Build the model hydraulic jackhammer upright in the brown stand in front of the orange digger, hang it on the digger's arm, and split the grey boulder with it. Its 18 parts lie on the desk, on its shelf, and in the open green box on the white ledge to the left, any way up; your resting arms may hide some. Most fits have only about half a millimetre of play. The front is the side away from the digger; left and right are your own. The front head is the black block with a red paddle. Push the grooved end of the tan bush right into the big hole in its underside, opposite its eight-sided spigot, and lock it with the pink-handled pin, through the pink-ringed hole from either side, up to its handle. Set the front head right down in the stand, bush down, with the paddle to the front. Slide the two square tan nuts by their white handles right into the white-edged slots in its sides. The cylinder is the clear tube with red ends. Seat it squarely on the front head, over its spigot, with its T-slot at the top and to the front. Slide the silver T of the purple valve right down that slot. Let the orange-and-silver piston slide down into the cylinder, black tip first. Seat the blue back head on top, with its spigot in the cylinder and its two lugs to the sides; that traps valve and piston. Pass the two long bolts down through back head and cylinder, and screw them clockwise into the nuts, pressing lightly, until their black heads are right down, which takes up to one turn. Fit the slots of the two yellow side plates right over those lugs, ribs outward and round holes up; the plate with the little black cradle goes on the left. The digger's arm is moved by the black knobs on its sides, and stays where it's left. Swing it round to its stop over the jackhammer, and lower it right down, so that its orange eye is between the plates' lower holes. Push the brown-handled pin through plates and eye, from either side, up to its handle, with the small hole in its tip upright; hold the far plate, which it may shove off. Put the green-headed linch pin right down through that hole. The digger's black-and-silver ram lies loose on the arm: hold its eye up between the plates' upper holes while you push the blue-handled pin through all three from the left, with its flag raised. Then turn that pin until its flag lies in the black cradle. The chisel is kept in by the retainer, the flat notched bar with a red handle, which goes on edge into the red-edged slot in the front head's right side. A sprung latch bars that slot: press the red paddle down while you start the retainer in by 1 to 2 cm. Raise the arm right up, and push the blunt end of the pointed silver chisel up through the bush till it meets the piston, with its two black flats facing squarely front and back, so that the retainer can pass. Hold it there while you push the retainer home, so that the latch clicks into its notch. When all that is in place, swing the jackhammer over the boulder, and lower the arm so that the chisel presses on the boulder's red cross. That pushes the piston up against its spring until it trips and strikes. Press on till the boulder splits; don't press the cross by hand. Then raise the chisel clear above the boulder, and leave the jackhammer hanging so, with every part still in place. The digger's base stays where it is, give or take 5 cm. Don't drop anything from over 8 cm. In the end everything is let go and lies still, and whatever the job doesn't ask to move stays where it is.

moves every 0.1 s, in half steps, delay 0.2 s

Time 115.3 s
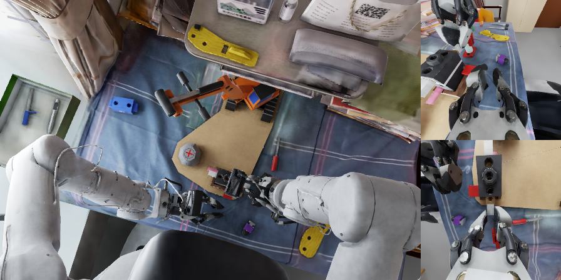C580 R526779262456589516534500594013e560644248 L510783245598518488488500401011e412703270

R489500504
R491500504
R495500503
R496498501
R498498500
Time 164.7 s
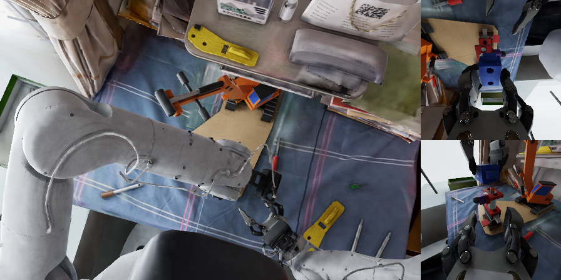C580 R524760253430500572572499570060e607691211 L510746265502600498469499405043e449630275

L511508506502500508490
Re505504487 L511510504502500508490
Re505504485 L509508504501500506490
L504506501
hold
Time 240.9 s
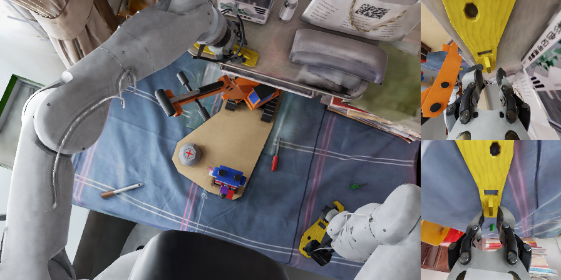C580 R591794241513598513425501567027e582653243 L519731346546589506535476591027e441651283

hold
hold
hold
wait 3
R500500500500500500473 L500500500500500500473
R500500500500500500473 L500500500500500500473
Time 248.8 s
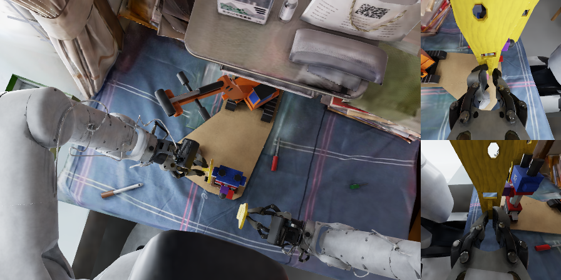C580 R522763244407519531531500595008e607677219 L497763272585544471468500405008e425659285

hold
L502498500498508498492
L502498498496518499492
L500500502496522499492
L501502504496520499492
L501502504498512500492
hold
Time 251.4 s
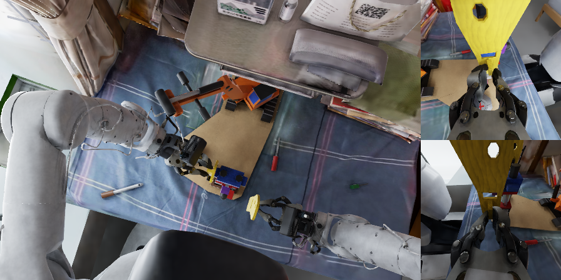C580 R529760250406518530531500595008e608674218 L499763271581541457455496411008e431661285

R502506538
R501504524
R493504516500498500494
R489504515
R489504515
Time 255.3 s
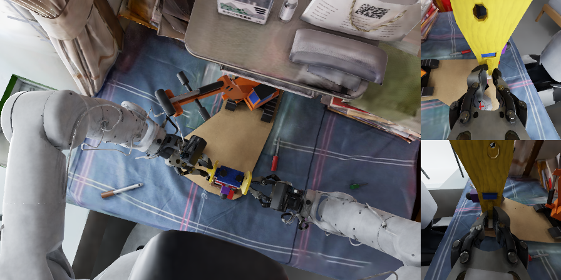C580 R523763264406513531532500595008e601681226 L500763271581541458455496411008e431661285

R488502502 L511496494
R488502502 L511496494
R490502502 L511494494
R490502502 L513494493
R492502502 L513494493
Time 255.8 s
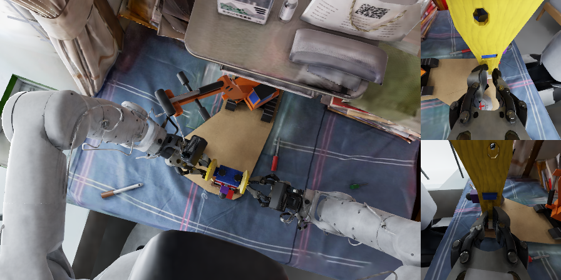C580 R522763264406513532532501595008e601681226 L500764272580542458456496410008e431661285

R492502502 L513494493
R492502502 L511494494
R492502502 L511494494
R492502502 L513494493
R492502502 L513494493
R492502502 L511494494
R492502502 L511494494
R494502501 L513494493
R494502501 L513494493
R494502499 L507494496
R496502499 L502494498
R498502498 L498494498
R500502498 L494494501
L496494501
L498494500
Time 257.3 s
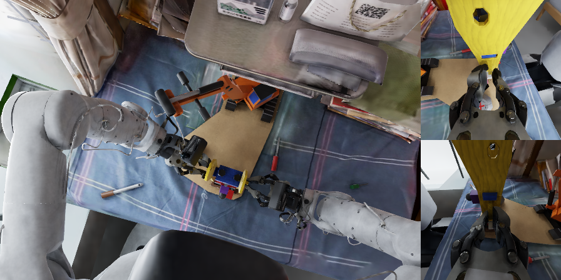C580 R522763264406513531532500595008e601681226 L499764272580542458455496411008e431661285

L498494500
L498494500
L498494500
L498494500
L498496500
L500496500
L500494500
L498494502
L500494502
L500496500
L500496500
L498496502506496511493
L495498503511490522493
L500496500509494514493
L506498499
L506498499
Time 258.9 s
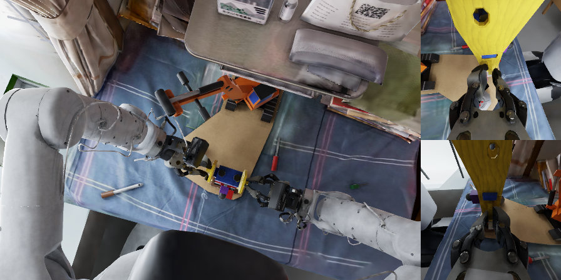C580 R521763264406513531532500595008e601681226 L499764272578550463459496409008e431656285

L504498499
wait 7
L504500499
R498502500 L508500498
L509500496
L507500496
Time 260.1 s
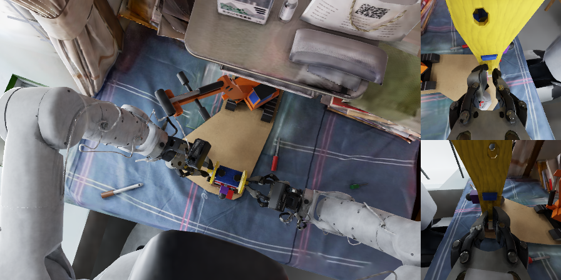C580 R521763264406513531532500595008e601681226 L500763271578551463459497409008e432655285

L506500499
L504500499
L504500499
L504500499
L504500499
L504500499
L504500499
L504500499
L504500499
L504500499
L504500499
L504500499
L504500499
R500502500500500500518 L504500499500500500517
R500502500500500500517 L504500499500500500517
R498500500500500500514 L504500499500500500513
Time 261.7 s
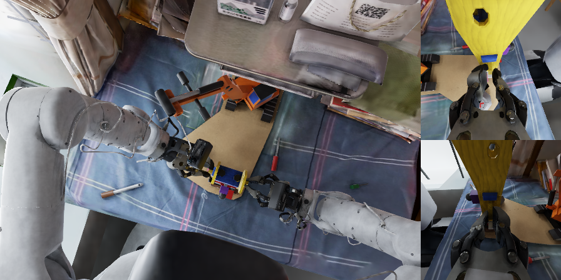C580 R521763264406513531532500595009e601681226 L501764271578551463459497409009e432655285

hold
R500496502 L499500504
R500496502 L499500504
R500496502 L499500506
R500494502 L499500506
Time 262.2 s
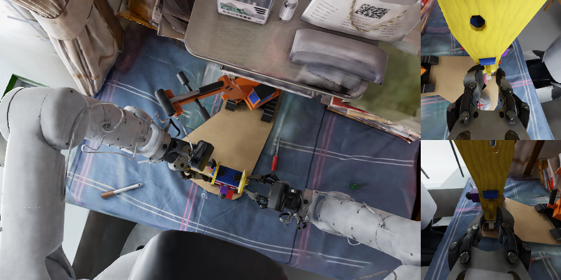C580 R521764264406514531531501595024e601681227 L501763270577551463459496409023e433655285

R500494502 L499500506
R500496502 L499500506
L500500508
L500500508
L499500506
L499500506
L499500506
L499500506
L499500506
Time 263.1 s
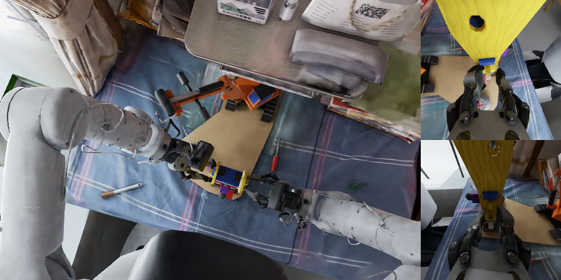C580 R521764264406513531531500595024e601681227 L501763270577551463459496409023e433655285

L499500506
L499500506
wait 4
R527492491 L473488509498498502500
R553484481 L446476517
R542492485 L458482515
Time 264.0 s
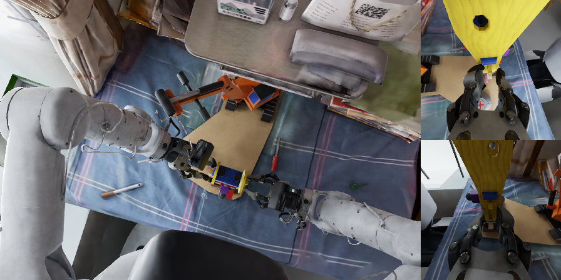C580 R522763264406513531531500595024e601680226 L501763271578551463459496409023e432655285

R522470489496502499500 L457504498502492508500
R514444487494502499500 L444520485503486514500
R518430486496504499500 L429526482501482516500
R518428486496504499500 L431526481499482516505
R516428487496504499500 L431526479499482516505
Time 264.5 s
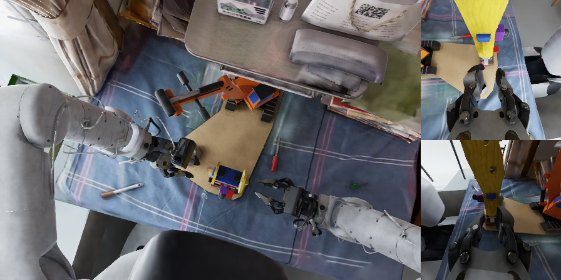C580 R530755261407514532533503594024e607672220 L488763272576557470467495406023e426650284

R514426489498504498500 L431526479501484516500
R509454494 L456516486500490510500
R502454502500506498500 L456516486500490510500
R495444503497510495500 L444522487501486514500
R491426506499512494500 L431528479499482516500
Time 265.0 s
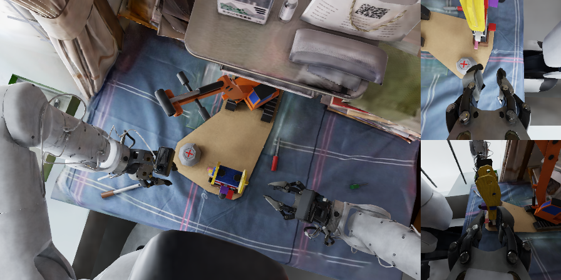C580 R533740258408517536537506593024e612658209 L473769269572566480480493402027e419648283

R495450503502506498500 L458516486500488510500
R484456511503508495500 L456516484500490510505
R474454522502516491500 L443524483500486512505
R462440526504518491500 L428530478499482516500
R476462513503508493500 L455518480498488511500
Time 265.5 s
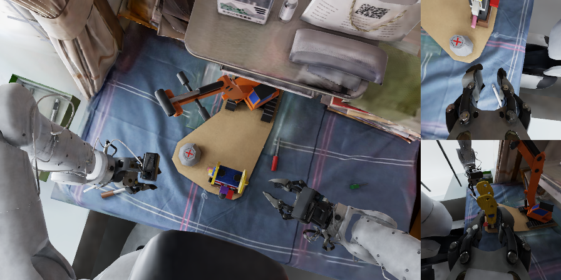C580 R531727261413522545546504589024e613648201 L461774266566574490492493401030e415648282

R471468518503508493500 L458518482500490510500
R466468531502518489500 L443524483501486514500
R452454534504518489500 L427530474499482516500
R467470517503508493500 L455518480498488511500
R466478521503510493500 L455518480498490511506
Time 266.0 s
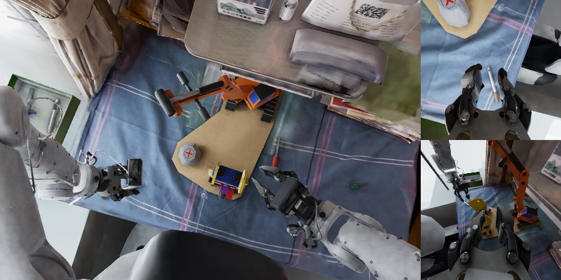C580 R524718269423527558560498580024e611641198 L447780263558581499506495400031e410651282

R463484538500518490500 L445522482501486514506
R446478537500518492500 L430528475499482516500
R463486518501508496500 L457518480498490511500
R461490518499508494511 L456518482500490510500
R462492536498518492511 L445522482500486512500e469518490
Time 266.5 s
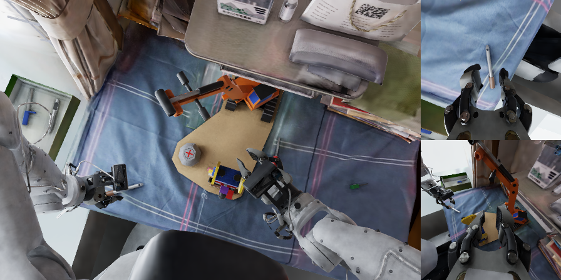C580 R515712277435531569570492571024e608639206 L434785260548587506518496402037e405654281

R449486533500516492507 L436526476499484515500
R461494520499508494500 L456518484500488510500
R465494517499506496510 L480510490499494506500
R474494524499510496510 L493504493
R471494520499508496506 L499500496
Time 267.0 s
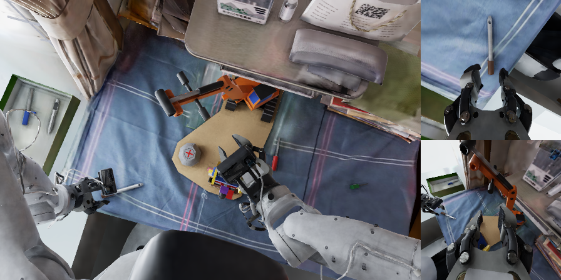C580 R507710285446535577578488561036e602640218 L423789257539591511529500404037e400658279

R479496517501508496500 L501500496
R482496512502506498500 L499500496
R484498509500504498500
R486496511e477490519
R486498511500504498500e475486519
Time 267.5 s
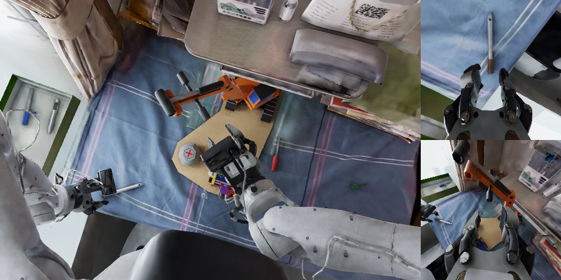C580 R503708289454537581583485554044e596641226 L422790257539592511529500404037e400658279

R488496511502504498500
R489496506500502498500
R493498504
R496500501
hold
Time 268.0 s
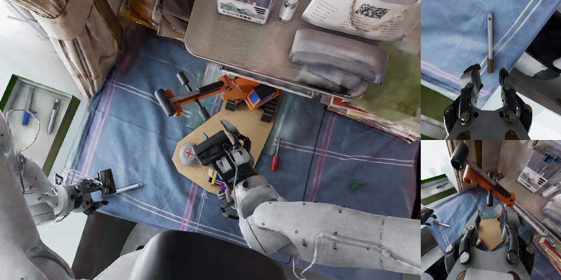C580 R501708292457538582584484552044e592639230 L422790257538592511529500404037e400658279

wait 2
R491508514
R485512526
R483512526
R491508514
R492506512498500502500e482490510
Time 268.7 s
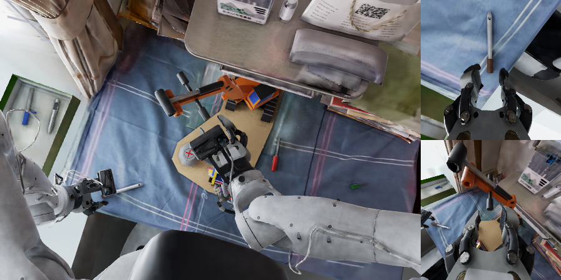C580 R499709295457538582584483552044e590640232 L422790256538592511529499404037e400658279

R491506514e478486511
R493506516
R495506513
R494508511
R492508512
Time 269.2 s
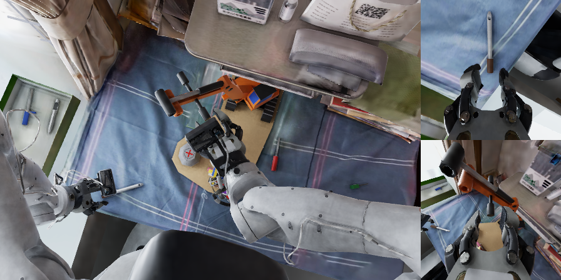C580 R497711298457538582584485552044e586639235 L422790256538592511529499404037e400658279

R492506510e481488508
R495502505e484486503
hold
hold
hold
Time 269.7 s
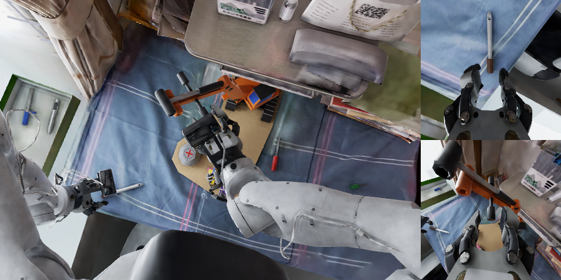C580 R495712301457538582584485552044e583638236 L422790256538592511529499404037e400658279

hold
R500500500498500502460
R500500500498500502460
R502500502500500500469
R500500498500500500483
R500500498500500500483
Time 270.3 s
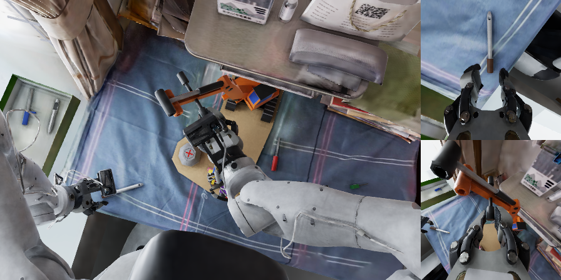C580 R495712301456538582584486552019e583638236 L422790256538592511529499404037e400658279

R500500500500500500483
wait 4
L500512500500502500495
L498520498500502500495
L498522500
L500518500
L500514502
L500514502
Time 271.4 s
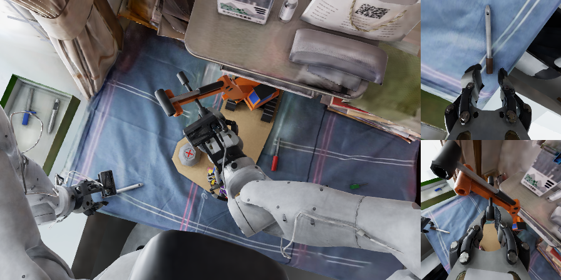C580 R495712301456538581584486552019e583638236 L422793256538592510528499404033e400661279

L501514504
L500516502
L500512502
L500506502
hold
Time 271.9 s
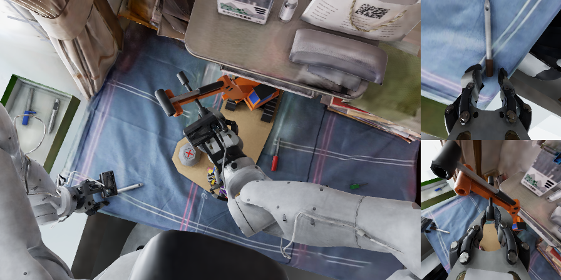C580 R495712301456538582584486552019e583638236 L422796256539592511528499404033e400664279

hold
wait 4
L500500500500500500467
L500500500500500500467
L500500500500500500480
L500500500500500500485
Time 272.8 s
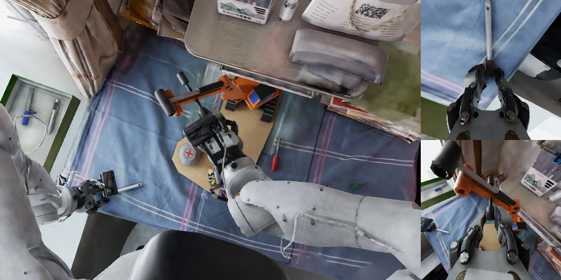C580 R495712301456538582584486552019e584638236 L422797256539592511528499404018e399665279

L500500500500500500485
L500500500500500500485
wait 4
R518500480502484500490
R537502462502470498490
R554502452501466496490
R556502454501466496490
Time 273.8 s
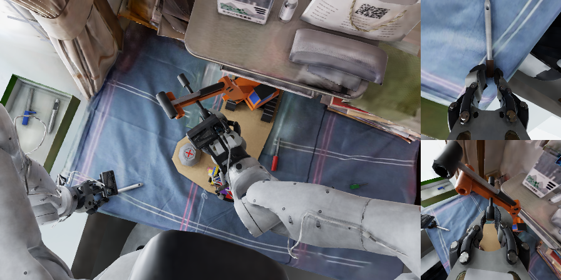C580 R497712299450537578580485558019e586636233 L422797256539592511528499404015e399665279

R559504460500466498490
R562504461500466498490
R565504467502466498490
R565506469502466498490
R564508473504466497490
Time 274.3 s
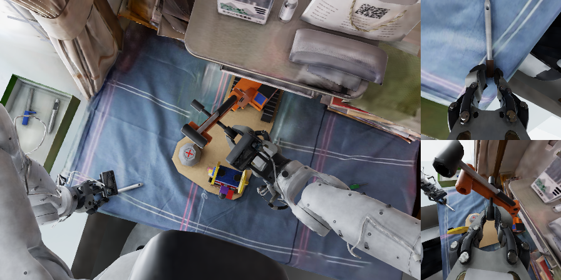C580 R511712289429537559558482580019e596629218 L422797256539592511528499404015e399665279

R564512473505466495490
R554522475513472493490
R546528474517476493490
R527538474522484489490
R513546475528494488490
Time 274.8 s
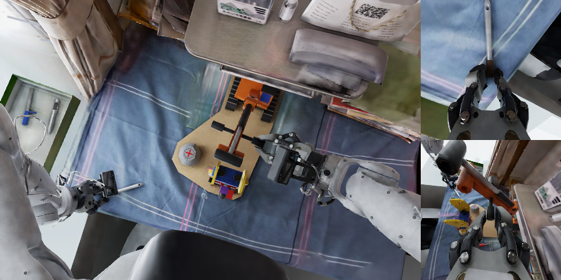C580 R526713284416536541532472590019e600630212 L422797256539592511528499404015e399665279

R504548479526498489490
R504544481521500492490
R505540485515502493490e513526504
R506532489505502495490
R506530491503502495490
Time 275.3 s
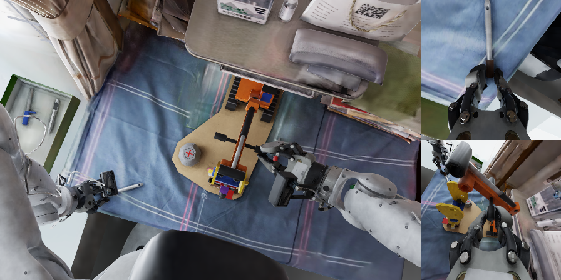C580 R527719280416531545524447581019e603635213 L422797256539592511528499404015e399665279

R506532491507500493490
R506532491507502493490
R507532493507502493490
R507534493509502494490
R507528493503502495490
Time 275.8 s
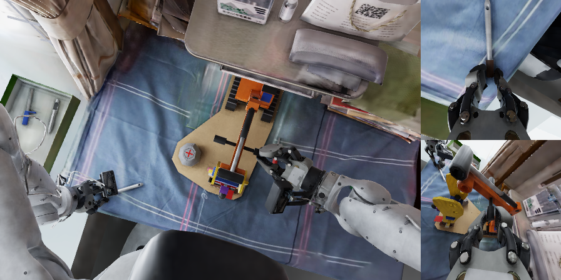C580 R527723279417528549523438575019e604639213 L422797256539592511528499404015e399665279

R507522494
R507518494495502497490
R507518494
R507518494
R507518494495500497490
R507518494495500497490
R507516496495502497490
R507516496495502497490
R507516494495502497490
R507516494495502497490
R507516496
R507516496
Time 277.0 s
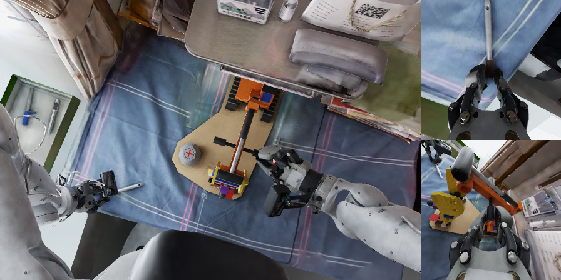C580 R527725279418527550522434572019e605641214 L422797256539592511528499404015e399665279

R507516494
R507516494e517518482
R507516496e532534465
R507514496e538546456
R507514496e536550454
R507514496e530550457
R507514496
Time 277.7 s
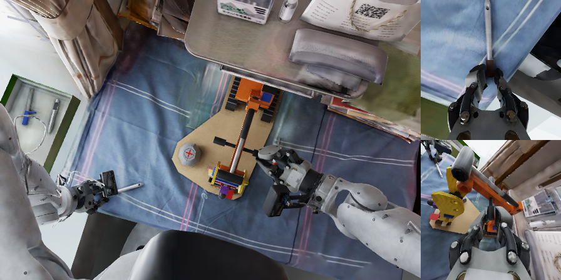C580 R527725279418528550521433572019e610646208 L422797256539592511528499404015e399665279

R507514496
R507514494
R507514494
R507514494
R507514494
R507514494
R507514494
R507514494
R507514494
R507514494
R507514496
R507514494
R507522494503500495490
R509530496511498494490
R509538496515498493490
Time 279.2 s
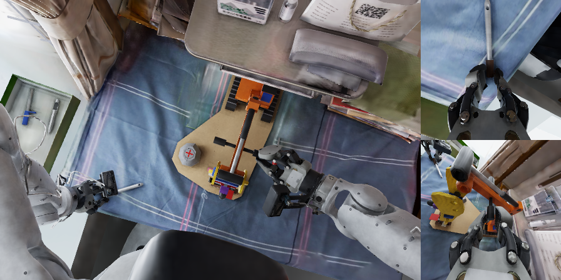C580 R527725279418527551522433571019e613652204 L422797256539592511528499404015e399665279

R509542496514500491490
R512548500518502490490
R513550502522502489490
R513542502513504491490
R513538504509504492490
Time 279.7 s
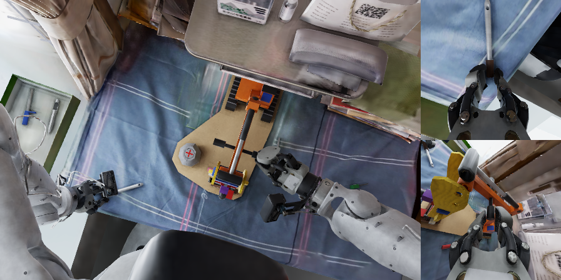C580 R527730279418521554517419557019e613656207 L422797256539592511528499404015e399665279

R513538504511502492490
R513536505511502492490
R513534505509504492490
R513530505503504495490
R513528505505504495490
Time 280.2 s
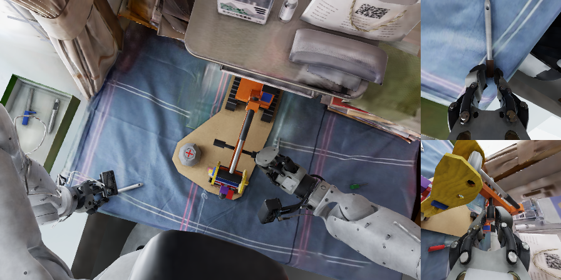C580 R527735279419516557513411544019e612660211 L422797256539592511528499404015e399665279

R514530507509502492490
R516530507507502493490e503526495
R515526505501504494490e506522491
R515526505495506497490
R515526505495506495490
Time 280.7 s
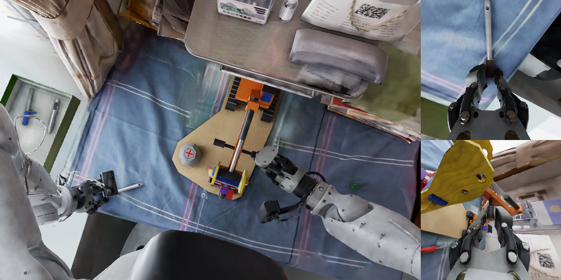C580 R527737280419512557511407536019e611664213 L422797256539592511528499404015e399665279

R515526505493504495490
R517526505493504495490
R517526505493506495490
R517526505493506495490
R515526505493506495490
